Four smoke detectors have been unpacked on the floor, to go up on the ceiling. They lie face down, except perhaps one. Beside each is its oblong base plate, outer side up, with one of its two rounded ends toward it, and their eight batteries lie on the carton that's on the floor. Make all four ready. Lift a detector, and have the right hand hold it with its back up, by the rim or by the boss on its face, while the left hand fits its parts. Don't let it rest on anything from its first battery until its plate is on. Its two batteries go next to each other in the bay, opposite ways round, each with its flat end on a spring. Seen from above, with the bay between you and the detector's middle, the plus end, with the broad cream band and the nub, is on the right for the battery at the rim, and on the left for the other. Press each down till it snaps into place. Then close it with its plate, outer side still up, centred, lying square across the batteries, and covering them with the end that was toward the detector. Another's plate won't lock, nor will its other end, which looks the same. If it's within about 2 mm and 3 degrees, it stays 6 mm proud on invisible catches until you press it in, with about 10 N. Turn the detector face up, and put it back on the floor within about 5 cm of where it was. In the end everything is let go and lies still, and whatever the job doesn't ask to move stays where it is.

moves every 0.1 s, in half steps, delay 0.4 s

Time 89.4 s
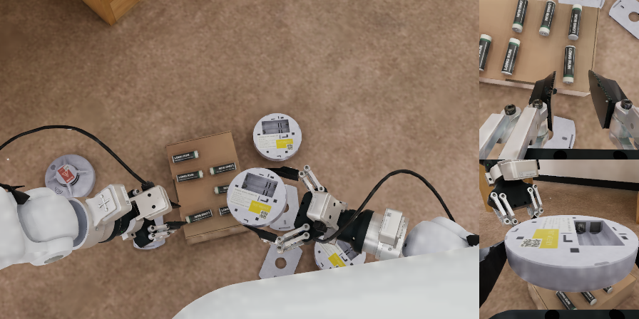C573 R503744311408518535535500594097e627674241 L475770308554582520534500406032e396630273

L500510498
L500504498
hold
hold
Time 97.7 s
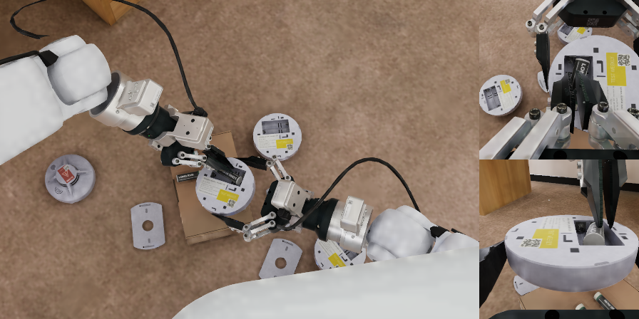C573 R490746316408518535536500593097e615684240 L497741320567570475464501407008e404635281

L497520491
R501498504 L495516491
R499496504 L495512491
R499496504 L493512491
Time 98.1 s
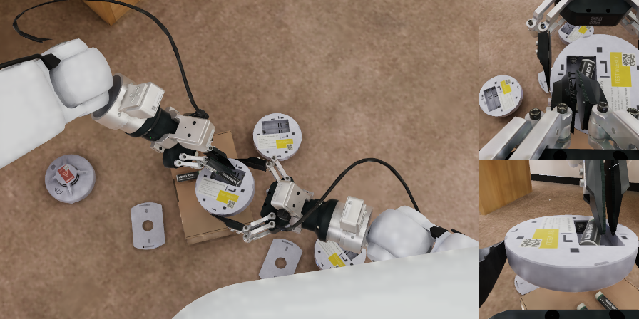C573 R490746316408518535535500594097e615684240 L498743320568569475464502407007e405636281

R499496504 L493512491
R499496504 L493512491
R499496504 L493510491
R500496502 L493510491
R500496502 L493512491
L489492492
L487472494
L484454496498500502525
R504512499 L486448498498500502525
R503514492 L494466501500500500518
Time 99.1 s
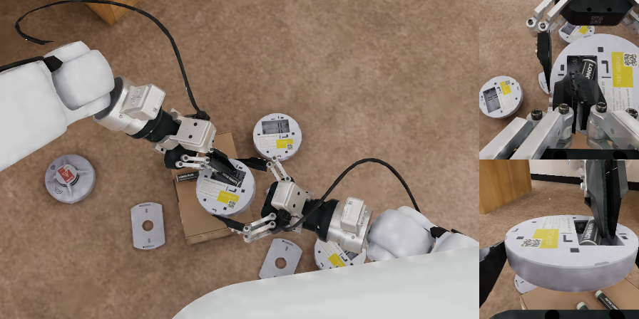C573 R491746316408519535536500593097e615684240 L499743320568569475464502407006e405637281

R501512492 L500486500500500500505
R501508492
R501506494
R501504496
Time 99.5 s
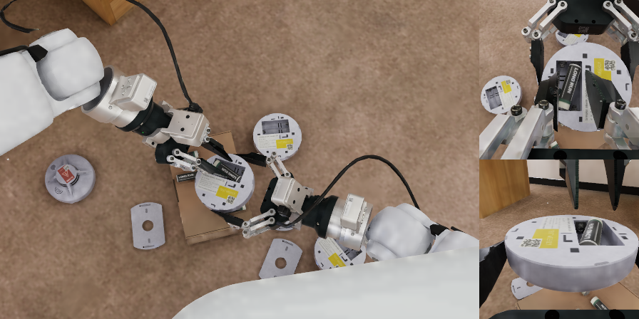C573 R490744317408517536536499593097e615684241 L496736319567570474464500407026e402632279

hold
hold
hold
hold
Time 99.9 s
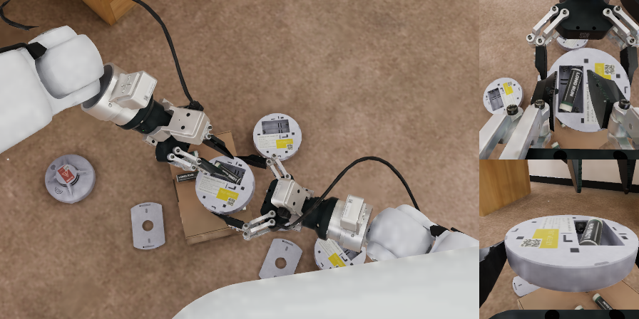C573 R490745316408518535536500593097e615684240 L496734319567570474464500407030e401631279

L498506500507508507487
L498512500514516514487
L506512499516520516490
L509512497516520516500
L505512497516520516500
L505512497514520516500
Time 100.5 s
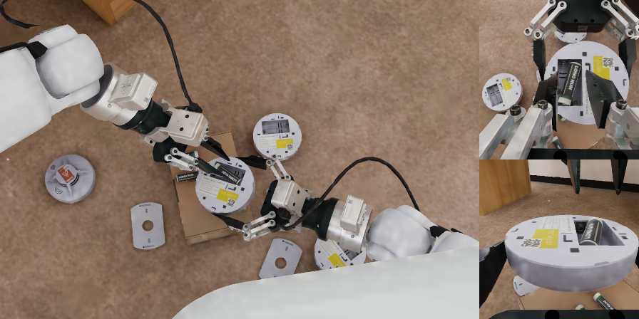C573 R490746316408518535536500593097e615684240 L495735320563573475461502408024e402629279

L507512497510518514500
L507512497508516513500
L504510499507510509500
L506504499504504503500e506506503
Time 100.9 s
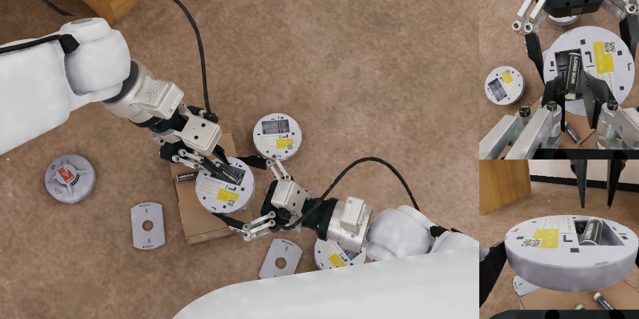C573 R490746316408518535536500593097e615684240 L495738319549584476448506415018e405626283

hold
hold
hold
hold
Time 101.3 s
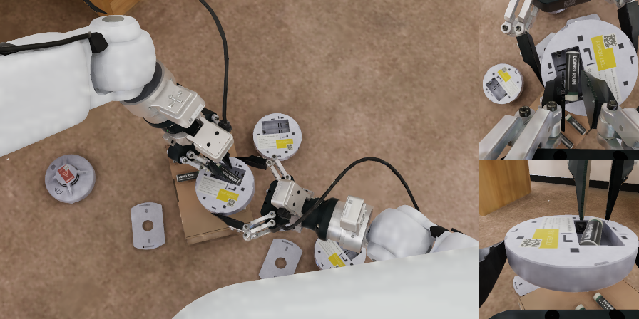C573 R490746316408518535536500593097e615684240 L495740319540588476440506420018e409624287

L502506498
L500510498
L502512498498500502500
L502512500
L504512501
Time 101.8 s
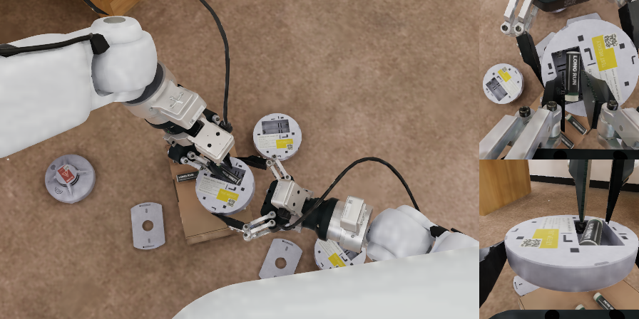C573 R490746316408518535536500593097e615684240 L495740319540588476440506420018e409624286

L502514500
L502508500
L502504498
hold
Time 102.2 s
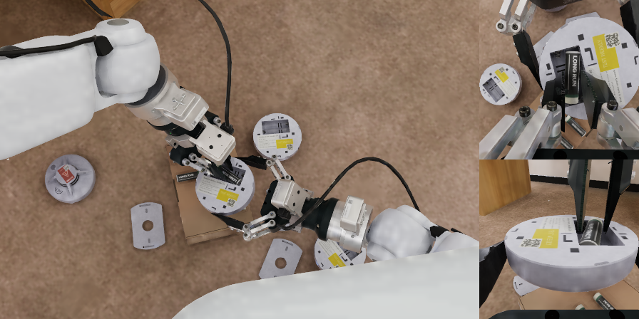C573 R490746316408518535536500593097e615684240 L496743319540589476440505420018e409626287

hold
L502502500500502500483
L502500500500502500483
L500500498500500500488
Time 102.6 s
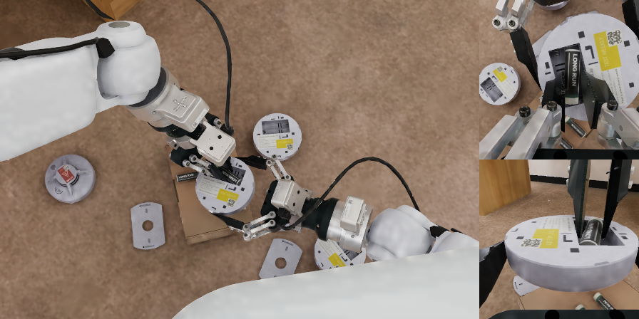C573 R490746316408518535536500593097e615684240 L496744319540589476440505420018e410626287

L500500498500500500488
L500500500500500500488
hold
hold
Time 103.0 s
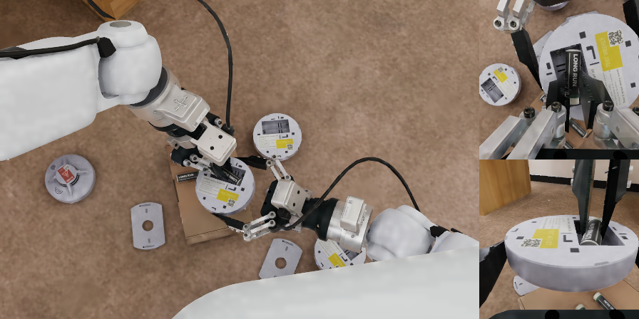C573 R490746316408518535536500593097e615684240 L496744319540589475440505420013e410626287

L498494502
L498488502
L498482502
L498482502
L501484504493490491490
L503486507489478482490
L497490510485474480490
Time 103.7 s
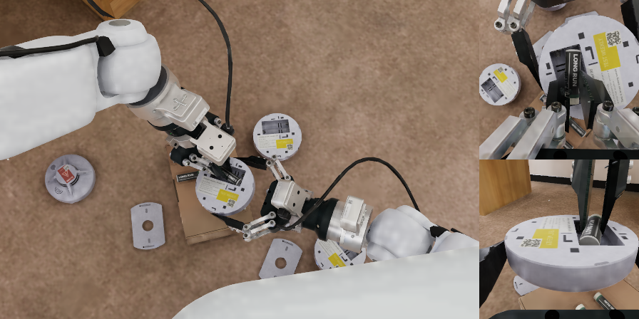C573 R490746316408518535536500593097e615684240 L496743319539589475440505420013e410626287

L501490510483474477490
L502490512483476477490
L499490510483476479490
L497494508490486488490
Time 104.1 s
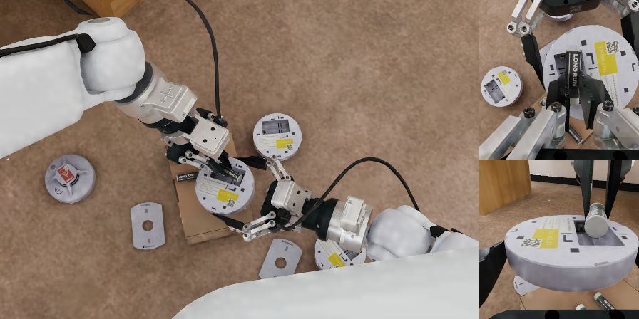C573 R490746316408518535536500593097e615684240 L496740319549583474448504415013e407627284

L497498506
L503496505
L504498503
L504498503
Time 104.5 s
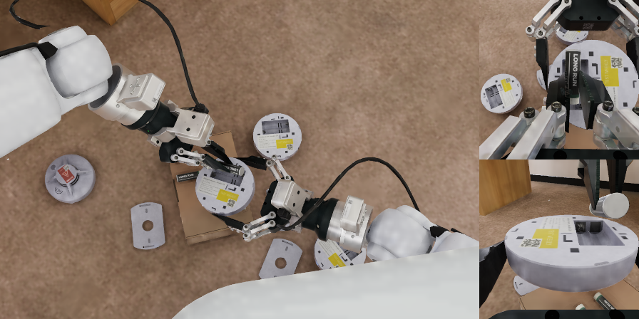C573 R490746316408518535536500593097e615684240 L497738320564572474462500408013e403632280

L504498501
L504498501
hold
hold
hold
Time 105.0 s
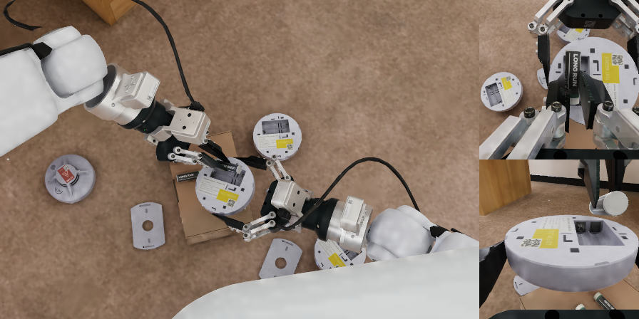C573 R490746316408518535536500593097e615684240 L496738321565571474464499407013e403633280

hold
L502506500
L502512498
L500512500
L498512502
L498516502
L498516500
L496512499
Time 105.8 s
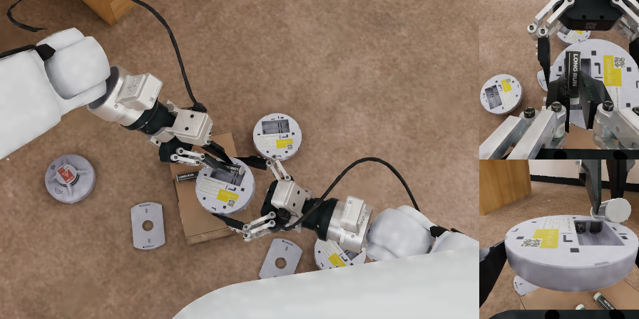C573 R490746316408518535536500593097e615684240 L497739320566571474463500407013e404634280

L494510501
L494506501502498500514
L496504499502498500508
L496502499500500500506
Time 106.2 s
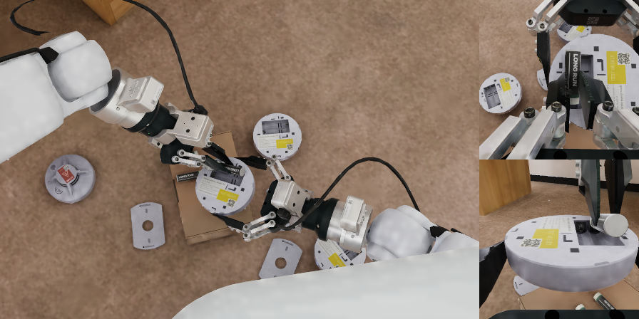C573 R490746316408518535536500593097e615684240 L497741320566571474463500407013e405635281

L494502499
L496502499
hold
hold
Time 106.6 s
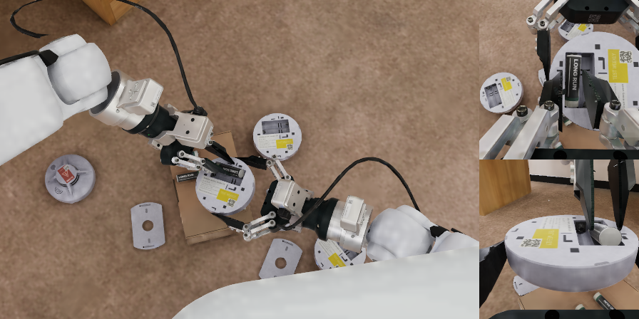C573 R490746316408518535536500593097e615684240 L497742321566571475464501407021e404635280

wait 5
L502492500
L506484499
L506484499500500498488
L504492501499500496488
L502504502500500498492
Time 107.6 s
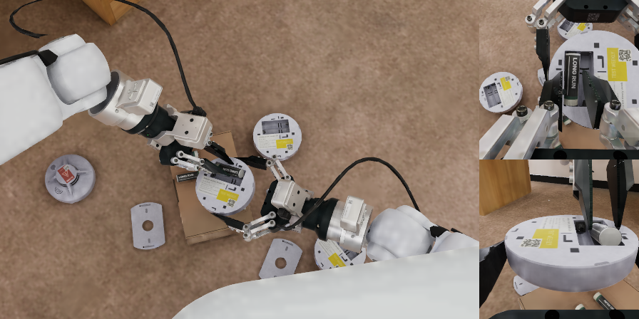C573 R490746316408518535536500593097e615684240 L496742321566571475464501407021e404636280

L504514503
L506508501
L505510497
L505514495
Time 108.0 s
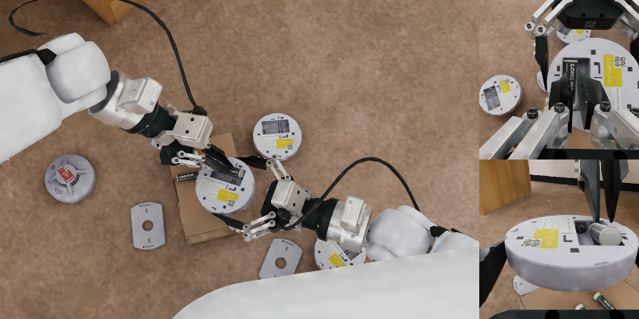C573 R490746316408518535536500593097e615684240 L497740320566570474464500407010e404635280

L503514494
R498494502 L503516492
R498494502 L501520490
R498492502 L502520488
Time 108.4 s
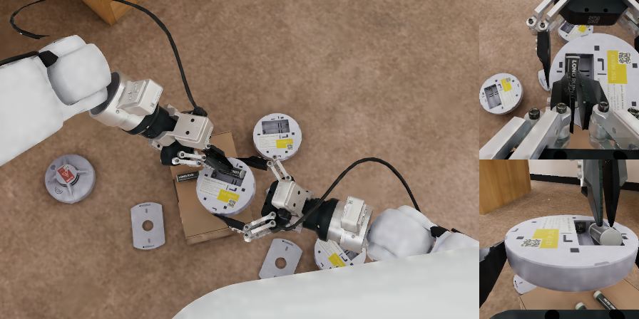C573 R491746316408519535536500593097e615684240 L497742320567570475464501407008e404636280

R496490501 L499516490
R497494504 L499510492
R497494504 L499510492
R497494504 L499510492
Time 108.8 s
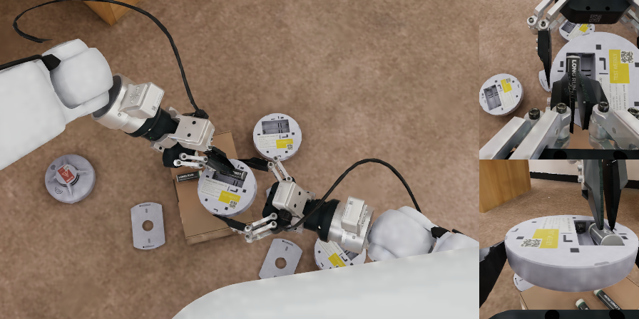C573 R491747316408519535536500593097e616684240 L498744320567570475464502407008e405637280

R497494504 L499510492
R497494504 L499510492
R498494502 L499510492
R498494502 L499510492
R498496502 L493466495
R498496502 L484424496
R504506503 L471450518499494504523
R513526494 L465498543501484506523
R509526491 L456522550499478510517e492514489
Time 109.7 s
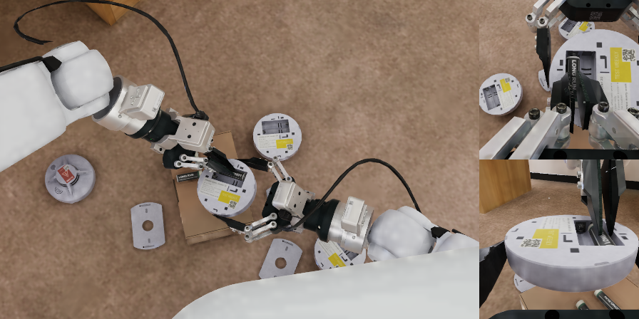C573 R491746316408518535535500593097e616684240 L497743320567570475464501407008e404636280

R505518491 L451532545499478510505e490518484
R503510494 L453534542501480508500
R503504496 L450540539503478509500
L468524526501486504500
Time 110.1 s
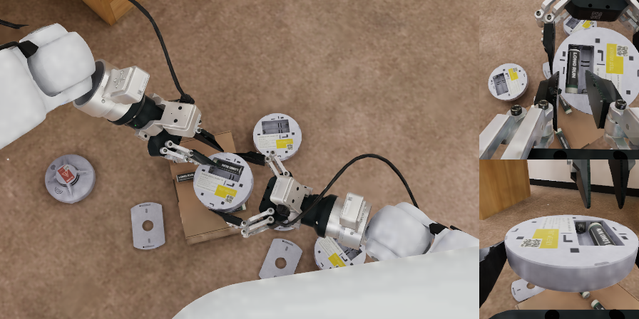C573 R490743317408516536536499593097e615684241 L492737324566572478469500405026e401632278

L469532502499488504500
L465544493501482506500
L452558483501478508500
L474534486500488502500
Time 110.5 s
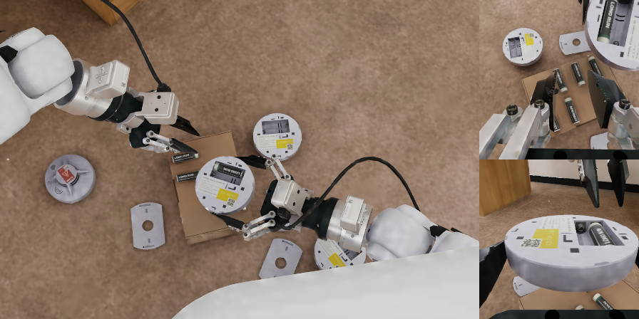C573 R490746316408518535536500593097e615684240 L482745333563577489485498401030e399635275

L490536486500488502500e491524478
L489552490502482502500
L487562480499480504500
L490542488500486502500
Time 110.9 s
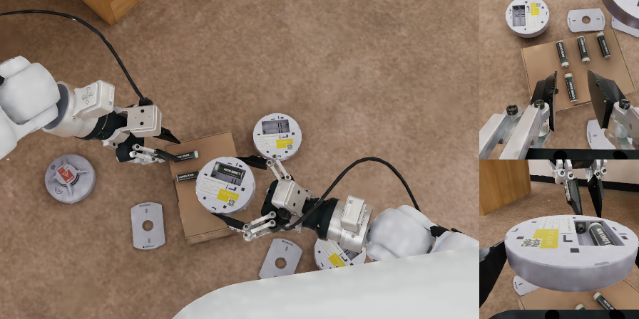C573 R490746316408518535536500593097e615684240 L474754331560580497498498400030e396637271

L503530496502492500500
L504534503502492500500
L506534501500492500500
L508526503500494500500
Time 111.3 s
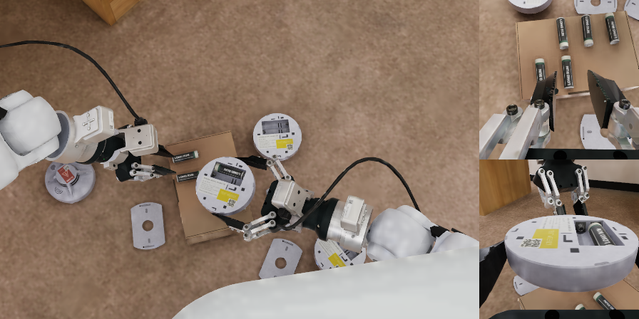C573 R490746316408518535536500593097e615684240 L471763329558581504509499400030e395642267

L505518505502494500500
L505514505
L506514501500496500500
L507512505
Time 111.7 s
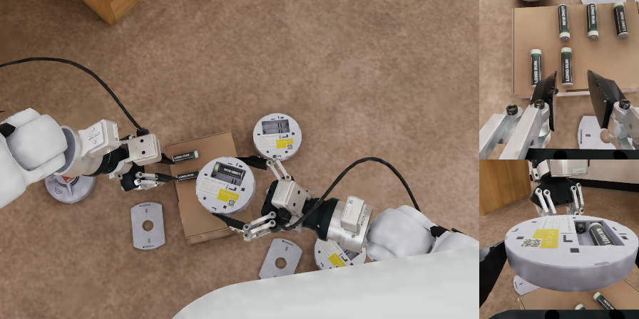C573 R490746316408518535536500593097e615684240 L471771328557582508515499401030e396646266

L507512505500496500500
L505512507e503518492
L504508503e501514492
L503500505
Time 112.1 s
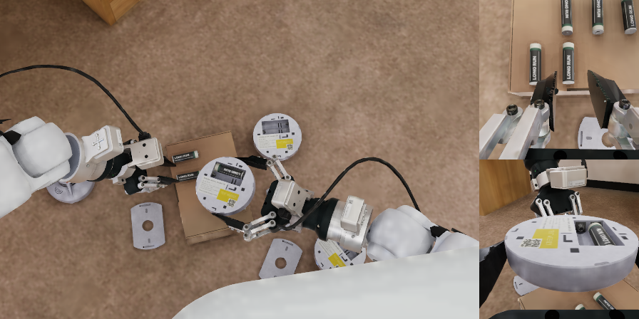C573 R490746316408518535536500593097e615684240 L471774328556582510518500402030e397648266

L503496507
L503496505
L503496505
L503496505
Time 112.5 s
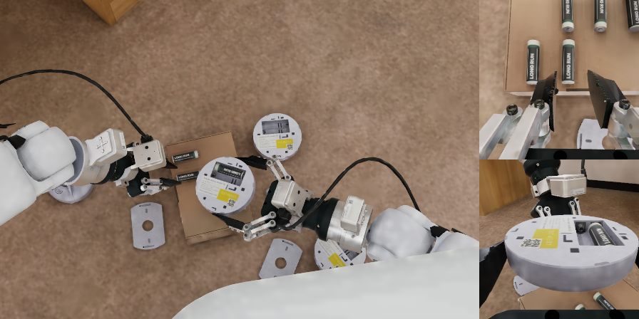C573 R490746316408518535536500593097e615684240 L472777328556582511520499402030e398650265

L503498505
L504498503
hold
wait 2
L512514502
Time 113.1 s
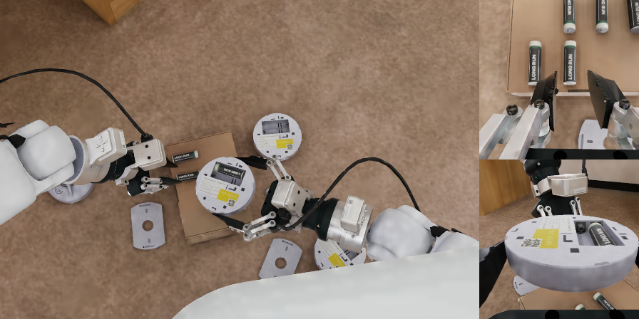C573 R490746316408518535536500593097e615684240 L472776328556582511520500402030e398651265

L521530505
L524536504
L516532504
L508522503
L504514503
L500508502502500500470
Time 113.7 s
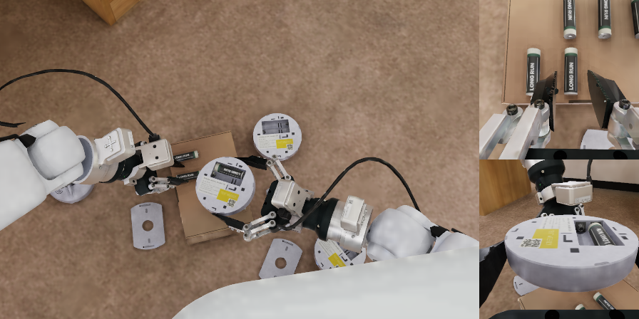C573 R490746316408518535536500593097e615684240 L475780329556582511519500402030e400653267

L500502500502500500470
L498502498500500500480
L498502498500500500488
L496454499500500500488
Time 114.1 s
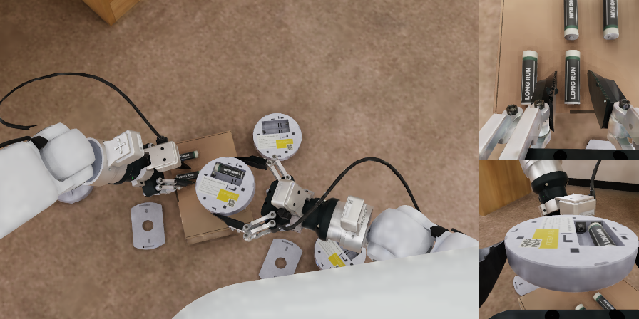C573 R490746316408518535536500593097e615684240 L477783330556582511520500402025e403656268

L498406498500500500488
L501426504
L512474498e490496488
L505502491e499508492
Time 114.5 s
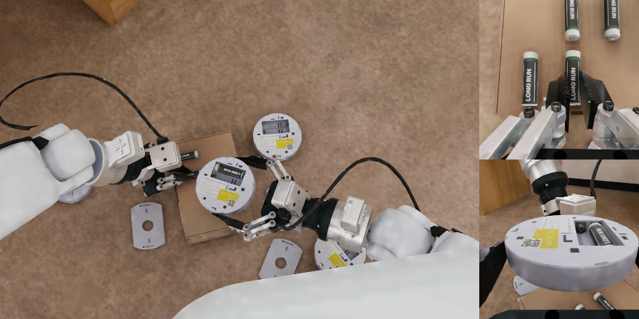C573 R490746316408518535536500593097e615684240 L477782330556582511520500402013e403655268

hold
L496500499
hold
hold
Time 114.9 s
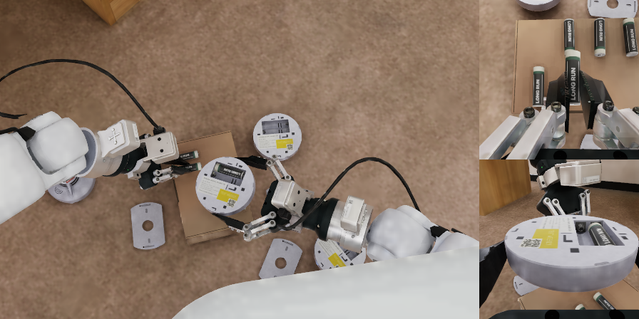C573 R490746316408518535536500593097e615684240 L478772330556582511519500402013e397649266

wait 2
L503452505499514504490
L507404509501526508490
L522378530505532507490
L531388525501534504490
L540394506501534504490e505462523
L543396486501532504490e500466514
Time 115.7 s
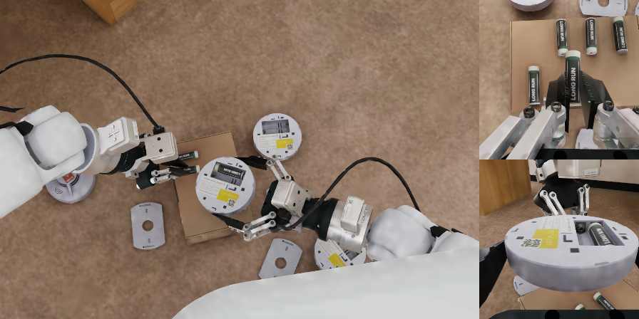C573 R490746316408518535536500593097e615684240 L477769328555583508516499401013e397648266

L552408449500532500490
L551422429502534500490
L537472439500524500490
L523512467498514500490
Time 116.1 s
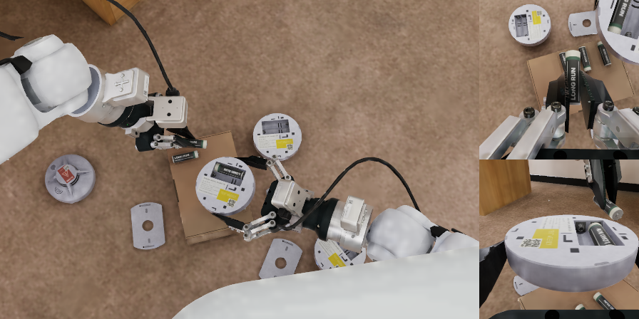C573 R490746316408518535536500593097e615684240 L483743332551586495489501401013e396635272

L513528480498508502490
L512520486500506500490
L510516489500506500490
L510516489
